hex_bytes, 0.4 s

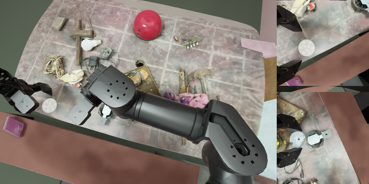R -126 662 139, -1 100 0, -77 -1 63, 51. L -432 688 144, 0 100 0, -70 0 -71, 87. Camera 761, -1 97 26, 100 1 0

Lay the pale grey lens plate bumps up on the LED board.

9738018FF7FC7FB808A4C83185D9A88028057FF315
